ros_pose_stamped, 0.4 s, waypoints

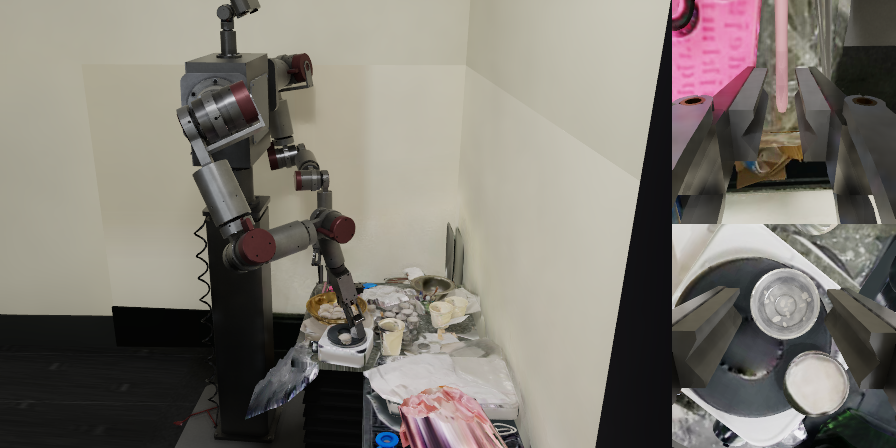R 320 -232 87, 24 18 -95, 47 -88 -5, 48. L 184 202 27, 0 -5 -100, -100 2 -1, 16. Camera 416 -1780 955, -9 93 -34, 100 10 0
right_pose: {position: {x: 0.3199, y: -0.2317, z: 0.0872}, orientation: {x: -0.959, y: -0.239, z: -0.142, w: 0.059}}
right_gripper: {position: 0.0480}
left_pose: {position: {x: 0.1837, y: 0.2025, z: 0.0266}, orientation: {x: 0.700, y: -0.713, z: 0.021, w: 0.017}}
left_gripper: {position: 0.0160}

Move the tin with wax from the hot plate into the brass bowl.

right_pose: {position: {x: 0.3201, y: -0.2319, z: 0.0907}, orientation: {x: -0.959, y: -0.239, z: -0.142, w: 0.059}}
right_gripper: {position: 0.0500}
left_pose: {position: {x: 0.1839, y: 0.2024, z: 0.0312}, orientation: {x: 0.700, y: -0.714, z: 0.021, w: 0.017}}
left_gripper: {position: 0.0521}
